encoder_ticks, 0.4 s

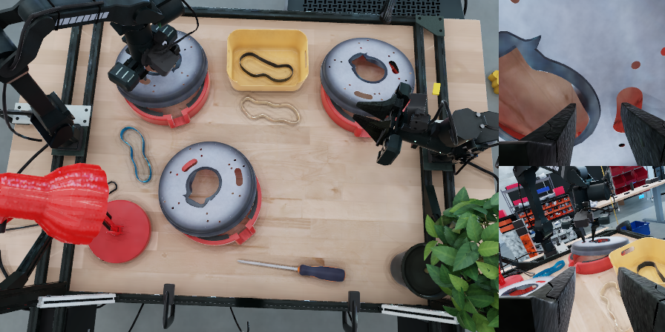R joints 14 19 1 16 32 20, 31 -213 202, 31 95 -2, 90 -30 -32, 31. L joints 42 97 62 -63 3 72, 163 271 80, -13 7 -99, -85 50 15, 32. Camera -273 17 1012, 22 0 -98, 3 -100 1
2208,2260,2059,2228,2413,2273,31,2527,3153,2749,1335,2083,2872,32

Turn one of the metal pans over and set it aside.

2198,2618,2118,2564,2349,2552,30,2527,3168,2717,1382,2084,2871,27
